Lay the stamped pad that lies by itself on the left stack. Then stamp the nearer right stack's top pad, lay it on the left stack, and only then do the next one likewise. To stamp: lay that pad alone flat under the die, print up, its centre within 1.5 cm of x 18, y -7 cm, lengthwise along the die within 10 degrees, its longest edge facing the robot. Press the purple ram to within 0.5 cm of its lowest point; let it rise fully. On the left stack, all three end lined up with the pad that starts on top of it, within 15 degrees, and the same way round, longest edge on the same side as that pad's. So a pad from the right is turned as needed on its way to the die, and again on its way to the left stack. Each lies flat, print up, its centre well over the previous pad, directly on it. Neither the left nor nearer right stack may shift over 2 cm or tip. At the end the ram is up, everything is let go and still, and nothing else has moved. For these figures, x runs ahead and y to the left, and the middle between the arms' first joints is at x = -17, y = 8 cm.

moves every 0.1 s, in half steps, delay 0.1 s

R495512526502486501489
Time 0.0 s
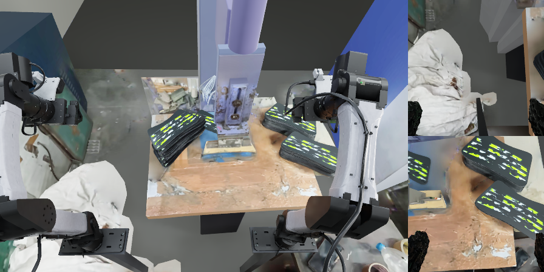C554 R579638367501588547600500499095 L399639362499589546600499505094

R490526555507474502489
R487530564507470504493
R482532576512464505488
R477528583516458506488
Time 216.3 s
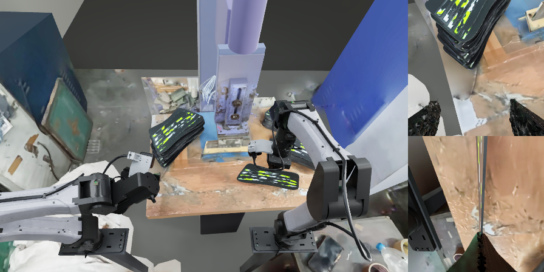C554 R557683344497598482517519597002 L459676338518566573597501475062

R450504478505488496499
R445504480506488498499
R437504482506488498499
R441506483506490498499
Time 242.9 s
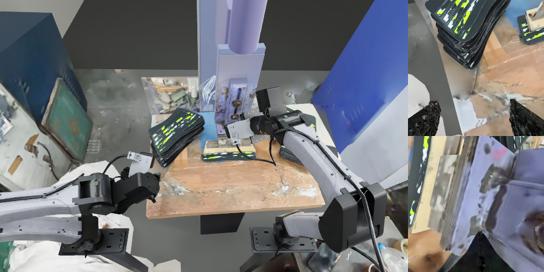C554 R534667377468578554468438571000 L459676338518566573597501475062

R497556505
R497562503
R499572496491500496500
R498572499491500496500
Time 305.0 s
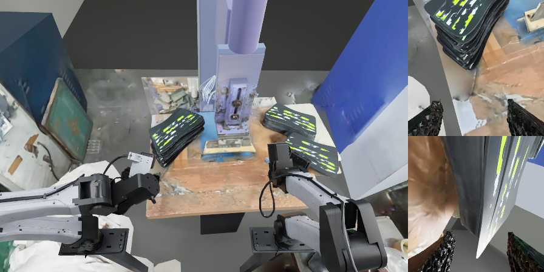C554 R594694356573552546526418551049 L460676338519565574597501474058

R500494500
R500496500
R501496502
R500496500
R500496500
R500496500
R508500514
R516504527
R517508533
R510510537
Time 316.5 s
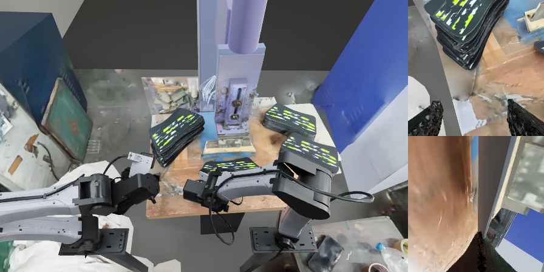C554 R527695350535552578494418557002 L460676338519565574597501474058

R501494504
R502504516502512499499
R502512529500522500499
R499516540501522502499
R491510544502518506499
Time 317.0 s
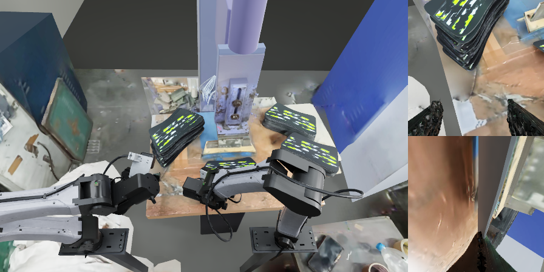C554 R529698354543551575497418558002 L460676338519565574597501474058

R492514538502508506514
R489522536499504504505
R486532533
R483538530
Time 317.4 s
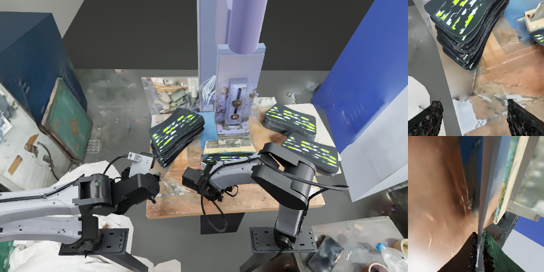C554 R530700359546551572501418557004 L460676338519565574597501474058

R484538531499496502506
R486540531497496503505
R490534532497496503500
R490526530497496503500
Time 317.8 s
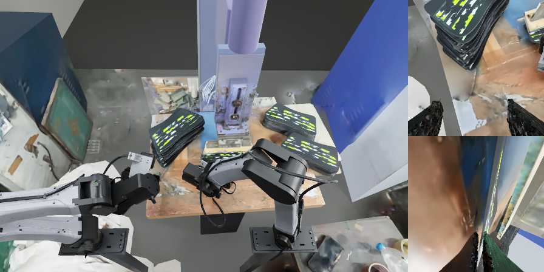C554 R529705364547550573501417556008 L460676338519565574597501474058

R489518522497496503500
R489516520497496503500
R488514518497496503500
R491514519
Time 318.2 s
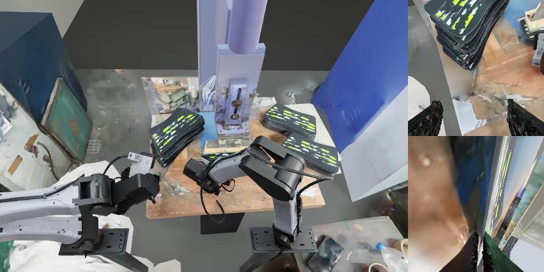C554 R529707367546551573502417556008 L460676338519565574597501474058

R491512519
R491510521
R489508520
R488508516
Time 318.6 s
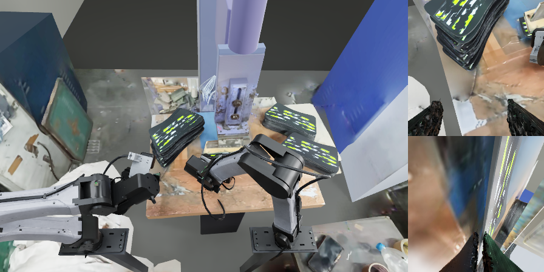C554 R529708370546551573501418557008 L460676338519565574597501474058

R487506512
R487506512
R487506512
R487506512
R487506512
R487506512
R487506512
R489506511499494502500
R489506511499490502500
R488506510499488504500
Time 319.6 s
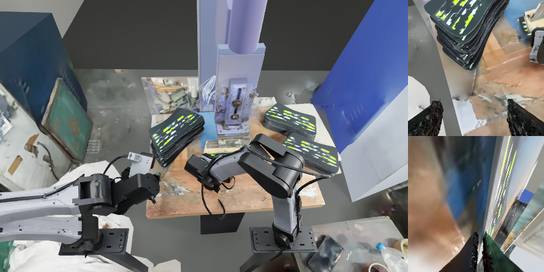C554 R530708370546551573500418557008 L460676338519565574597501474058

R490504509497486505500
R491504507495486504500
R493502504494486502500
R492502502494488502500
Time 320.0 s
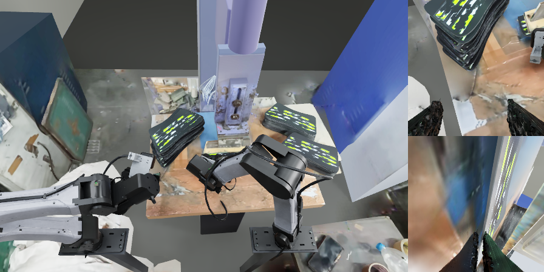C554 R529708371542550576499417556008 L460676338519565574597501474058

R494502500494490502500
R496502499494492502500
R495502497494494502500
R495502497492494502500
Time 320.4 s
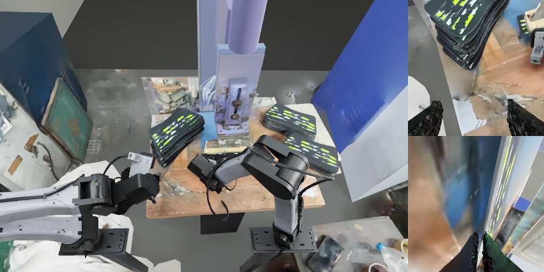C554 R529708372540550577498417555008 L460676338519565574597501474058

R497502497492496502500
R497502497492496500500
R497502497494496502500
R495502497494496502500
R495502497494496502500
R497502497494496502500
R497502497494496502500
R497502497494496502500
R497502497494496502500
R497502497494496502500
R497502497494496502500
R497500497496496501500
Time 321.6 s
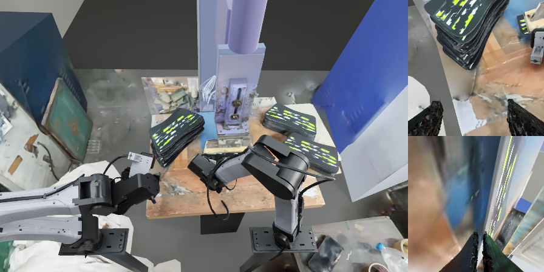C554 R529709372540551576498418556008 L460676338519565574597501474058

R497500497
hold
hold
hold
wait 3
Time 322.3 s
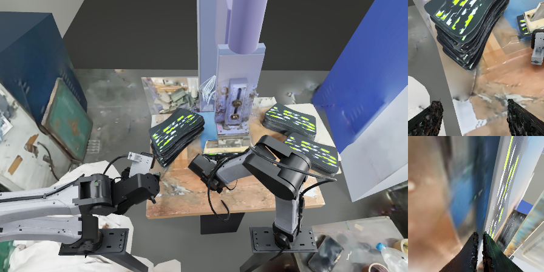C554 R529709371539552576497418557008 L460676338519565574597501474058

hold
R499498498500500500505
R501496496500500500505
R501496489
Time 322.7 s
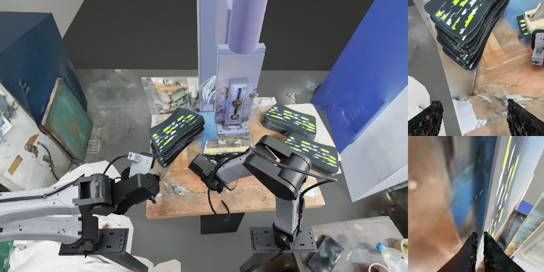C554 R529709371539552576497418558010 L460676338519565574597501474058

R504494484
R503494474
R503494466
R503490458
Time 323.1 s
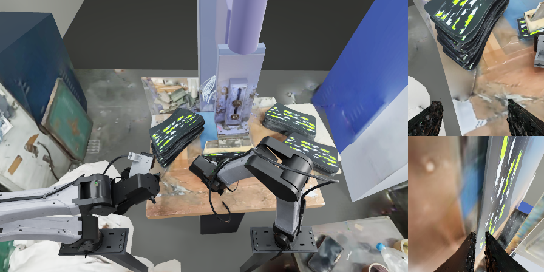C554 R529709368538553576495419559012 L460676338519565574597501474058

R505484451
R509466456500496506500
R511450466498490509500
R514414477492480515500
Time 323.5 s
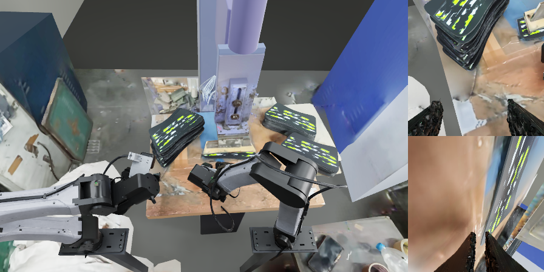C554 R530705361534555576495420560012 L460676338519565574597501474058

R508390483487468514500
R509372487482460511500
R514370490479456506500
R515392494473454501500
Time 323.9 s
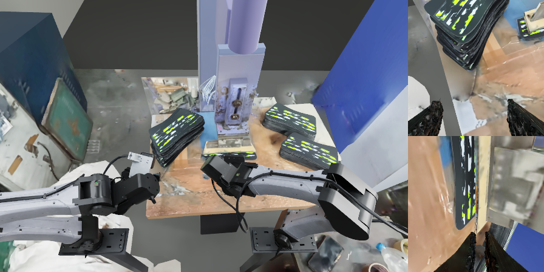C554 R531687359516560578496421562012 L460676338519565574597501474058

R504400499474450503500
R497410511472448506495
R496416522474446509495
R489422536477444513500
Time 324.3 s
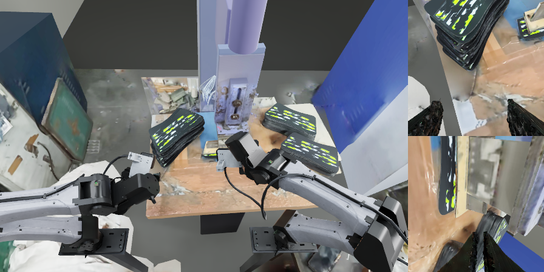C554 R537671361499571570485431570004 L460676338519565574597501474058

R481428545478440517500
R471448545482442517496
R462466544484448517500
R461478532490456515500
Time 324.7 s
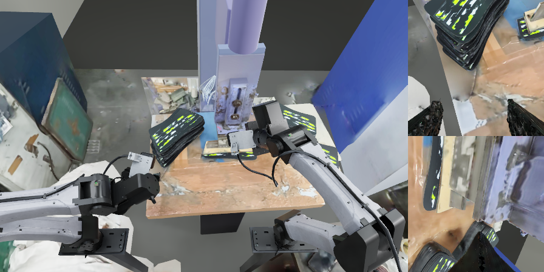C554 R539664368484578561476437574000 L460676338519565574597501474058

R464480529496468514500
R469478529501480512500
R476480532503488510500
R479478535505494509500
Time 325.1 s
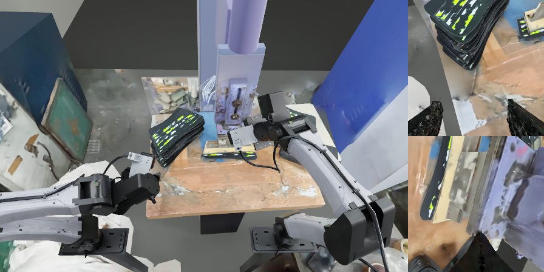C554 R537665371473581553468441574000 L460676338519565574597501474058

R484476538507498509500
R484474540508498508500
R485474544509500510500
R485470542511500509500
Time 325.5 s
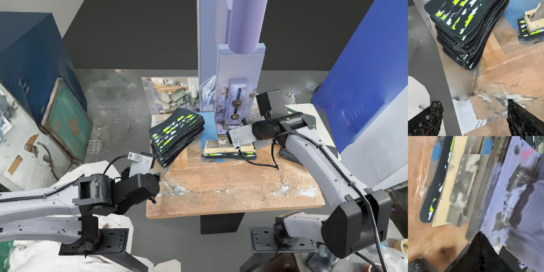C554 R536667372472582550466443575000 L460676338519565574597501474058

R485466537511500509500
R485462535513500511500
R485462535513500511500
R484466533513500509500
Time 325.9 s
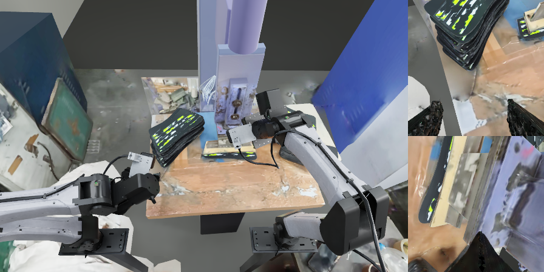C554 R536667373472582550466443575000 L460676338519565574597501474058

R484466533513500509500
R486466533511500509500
R486466533511500509500
R486466531511500509500
R486468531511500509500
R486468531511500509500
R486468531511500509500
R486468531511500509500
R486468531511500509500
R487470528510502507500
R491480519508502506500
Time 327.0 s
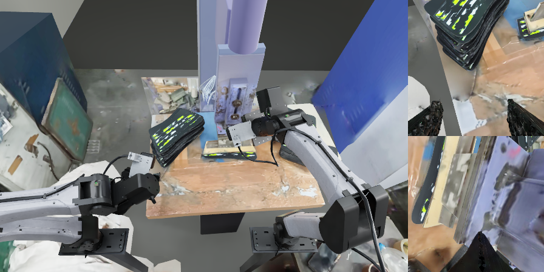C554 R535664376470580552467440573000 L460676338519565574597501474058

R494490510
R497496505
R497498503
R499498502
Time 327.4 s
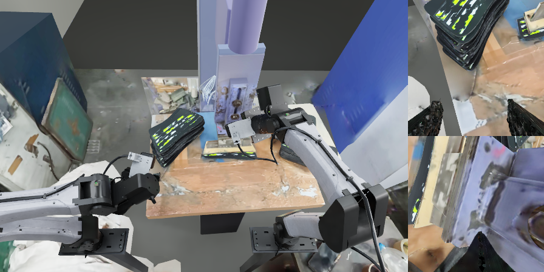C554 R534663377469578554467438571000 L460676338519565574597501474058

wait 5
R499514502
R499530502
R500548500
R501564496
R499564498
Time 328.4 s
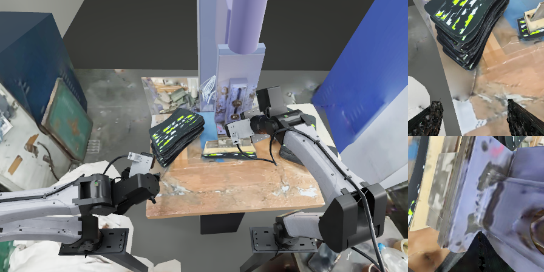C554 R534666378469578555468437571000 L460676338519565574597501474058

R495558504
R495564504
R496572499491500498500
R496574499489500497500
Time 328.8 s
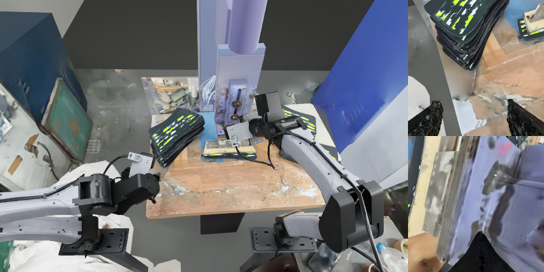C554 R533669379468575558469434569000 L460676338519565574597501474058

R496566499489500497500
R494562502491500498500
R493560504493500498500
R491560507493500498500
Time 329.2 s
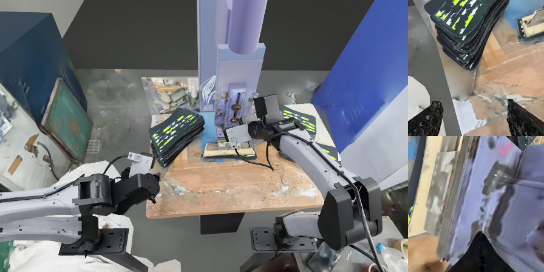C554 R533673379469577556469436570000 L460676338519565574597501474058

R491558511494500500500
R491556513
R489550513
R489546513
